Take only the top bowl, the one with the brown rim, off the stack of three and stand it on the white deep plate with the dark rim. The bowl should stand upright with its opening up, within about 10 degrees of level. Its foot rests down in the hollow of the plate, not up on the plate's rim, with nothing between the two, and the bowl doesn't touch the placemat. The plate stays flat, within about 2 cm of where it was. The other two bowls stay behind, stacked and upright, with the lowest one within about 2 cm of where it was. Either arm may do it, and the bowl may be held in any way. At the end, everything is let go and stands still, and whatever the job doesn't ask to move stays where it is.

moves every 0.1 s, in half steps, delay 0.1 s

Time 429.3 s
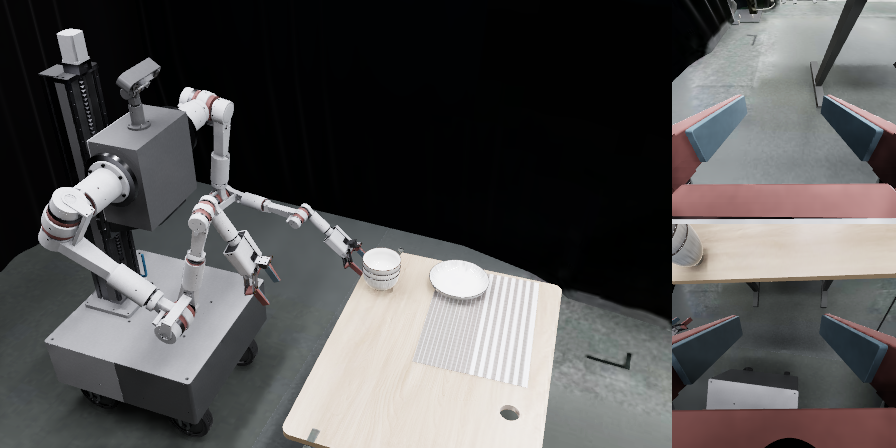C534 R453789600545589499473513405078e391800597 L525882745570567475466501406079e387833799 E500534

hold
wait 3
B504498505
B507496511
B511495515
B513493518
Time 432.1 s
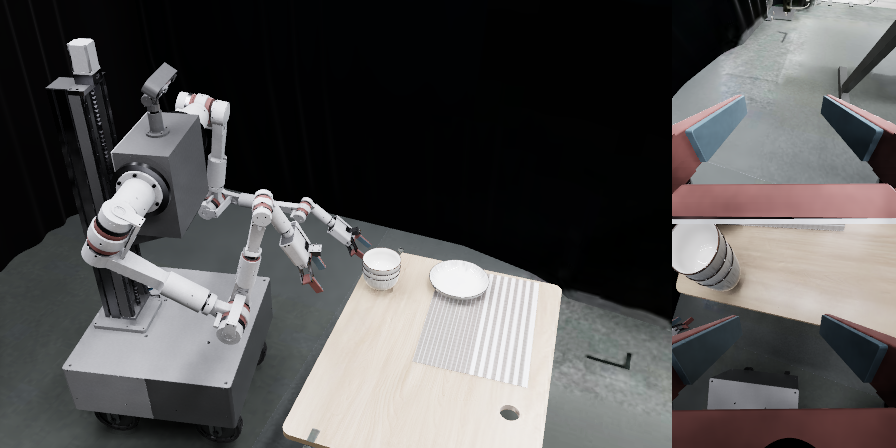C534 R487788612545589508493513401078e429799597 L528882768574567490486501401079e382833793 E500534

B513492521
B514492521
B514492521
B514491520
B514491520
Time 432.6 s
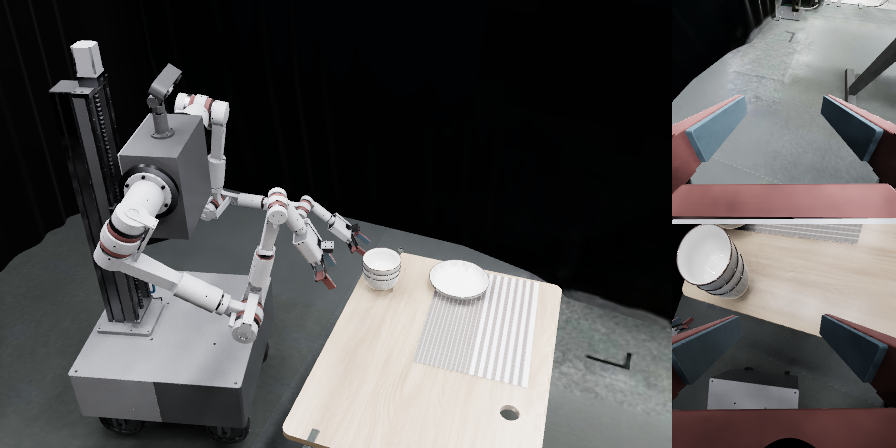C534 R496788616544589511499513401078e438799598 L528882775574567494492501400079e381833791 E500534

B514491521
B514492521
B514492521
B513492521
B513492521
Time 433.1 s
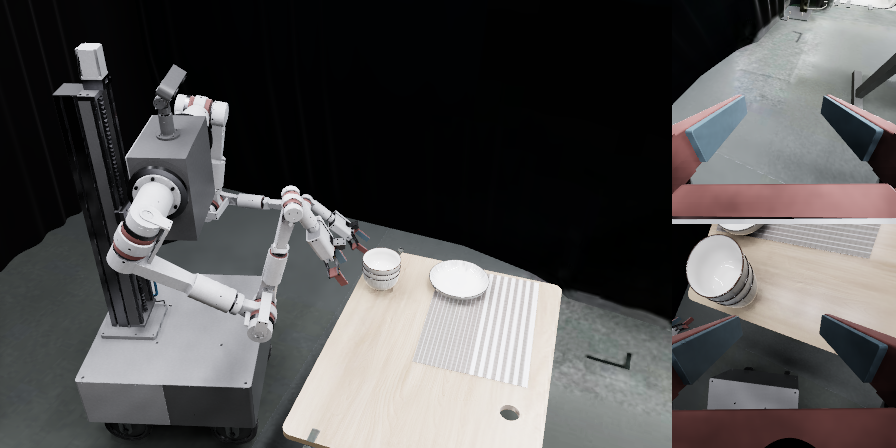C534 R504788620544589513504513401078e447799599 L528882780575567498496501400079e380833789 E500534

B513492521
B514492521
B514492521
B514492521
B514491521
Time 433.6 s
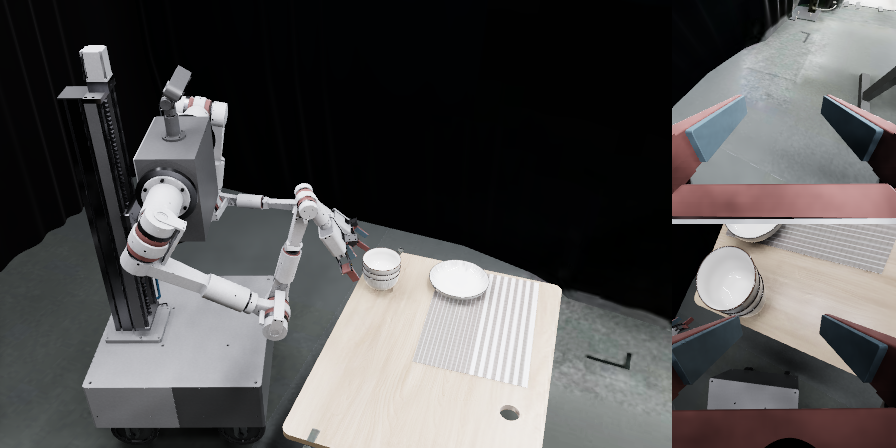C534 R510788625543589515508513401078e455799601 L527882785575567501501501400079e380833788 E500534

B513491521
B513491521
B513492521
B514492521
B514492521
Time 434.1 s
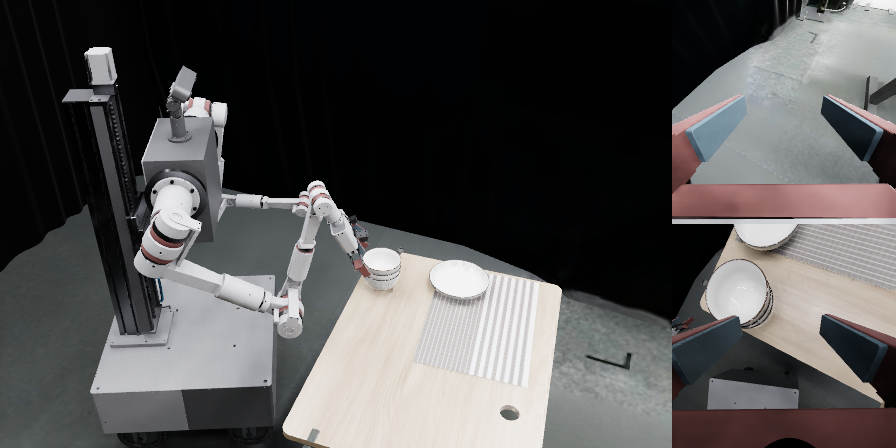C534 R518788630542589517513513402078e463799603 L527882791575567505506501400079e379833786 E500534

B514492521
B513492521
B513492521
B513491521
B513491521
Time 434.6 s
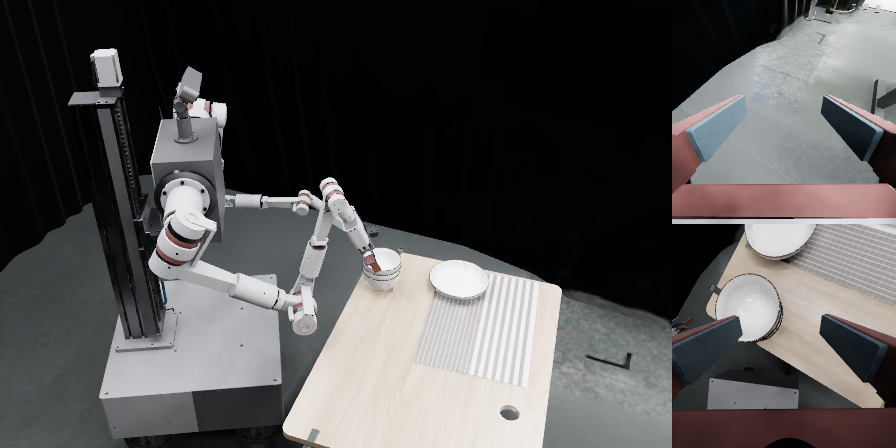C534 R525788636541589519518513403078e473799606 L525882797574567509512501401079e378833784 E500534

B514491521
B514492521
B510494515
B506496509
hold
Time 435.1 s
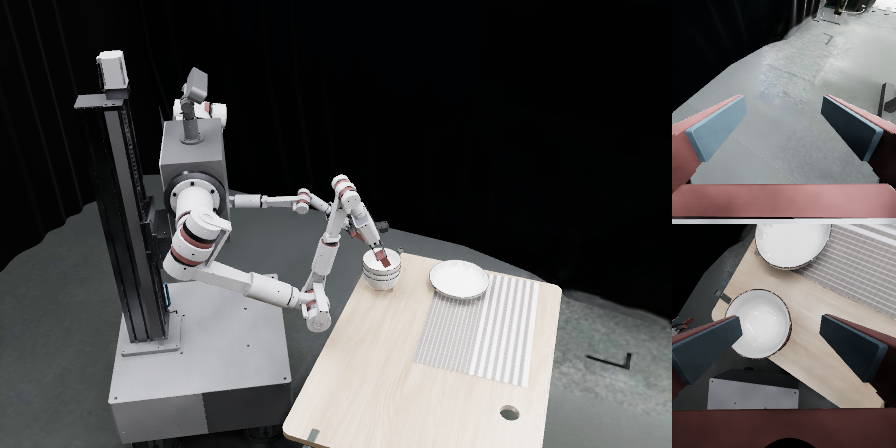C534 R531788640540589521523513403078e479799608 L524882802574567513516501401079e378833782 E500534

hold
hold
hold
hold
R500516490500500502460
R499528482499502504460
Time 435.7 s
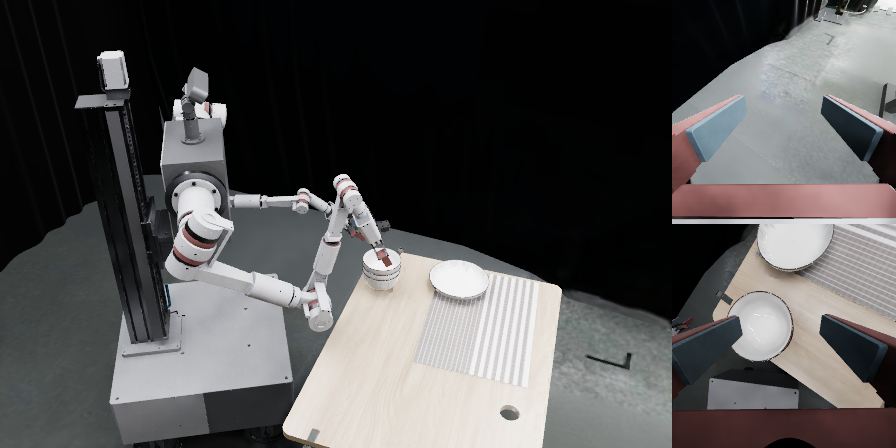C534 R531789641540589521523513404068e480800608 L524882802574567513516501401079e377833782 E500534

R500520488500502502465
R503518496500500500484
R505522497
R505522497
R504518499
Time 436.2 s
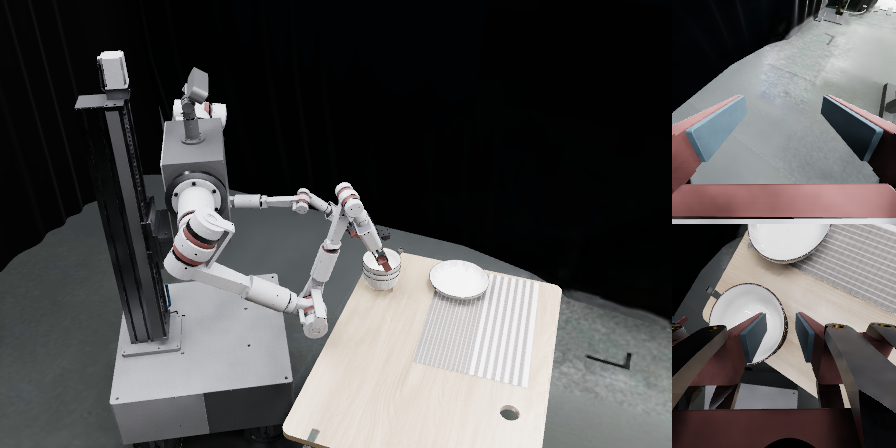C534 R532794639539590521522513403032e477803606 L524882802574567513516501401079e377833782 E500534

R502514500
R502510500
R502510500
R504510501
R504510503
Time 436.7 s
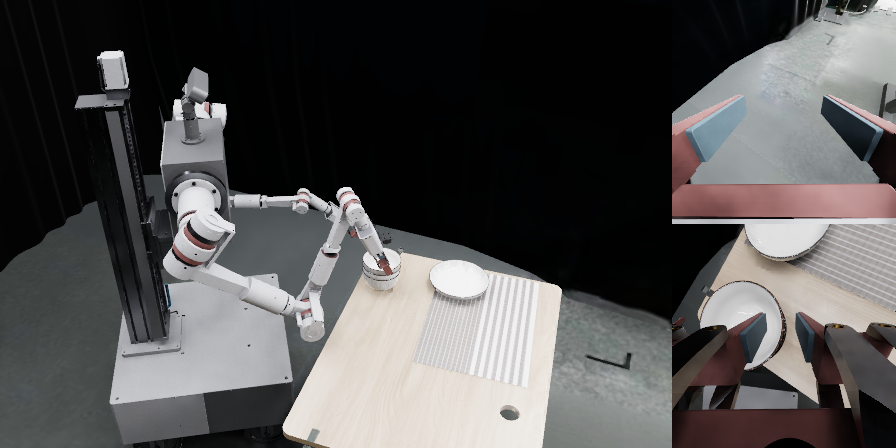C534 R533797639539589521522513403032e475805606 L524882802574567513516501401079e377833782 E500534

R504510503
R502506500
hold
hold
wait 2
R500502500500502500468
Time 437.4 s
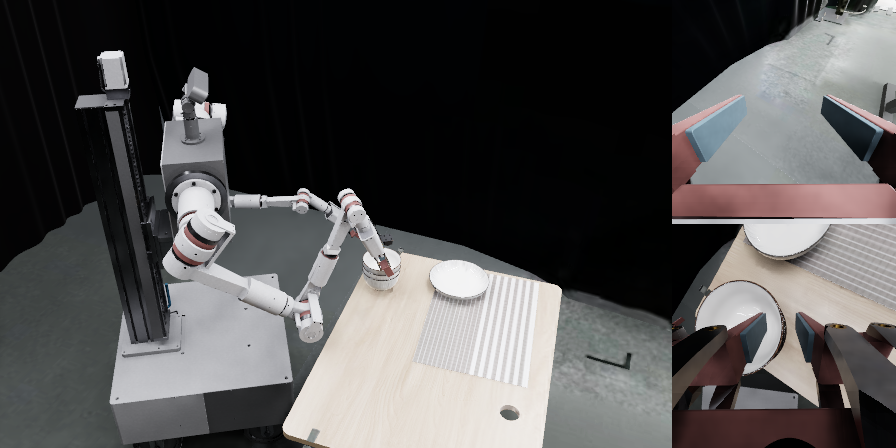C534 R534798639539589521522513403032e474806605 L524882802574567513516501401079e377833782 E500534

R500502500500502500468
R498500500500500502481
hold
hold
hold
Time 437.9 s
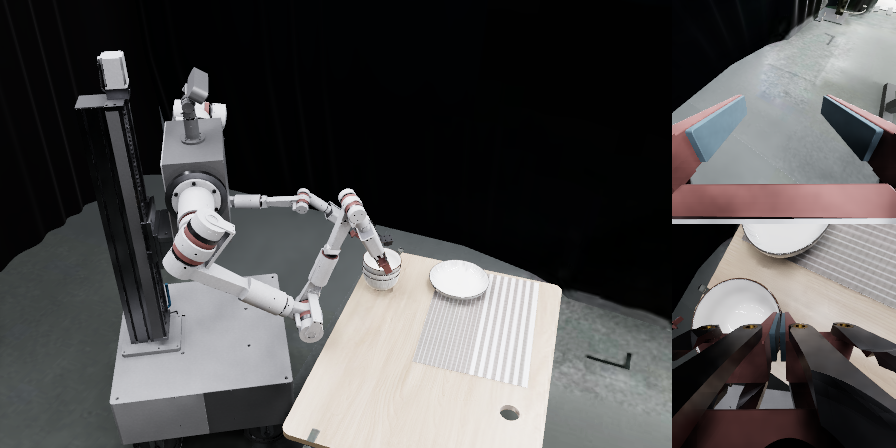C534 R534799639539590521522513403003e476805606 L524882802574567513516501401079e377833782 E500534

R500486500
R500472500
R502450500
R502432500
R504424501
R502422500
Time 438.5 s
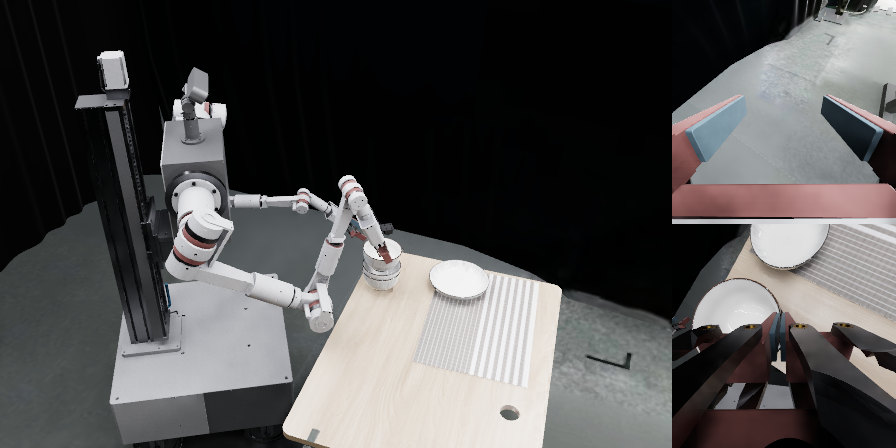C534 R533787639538590520522512403003e482798608 L524882802574567513516501401079e377833782 E500534

R502454500
R502488502
R500500500
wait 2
R508500501e500500500
R536502504e505496497
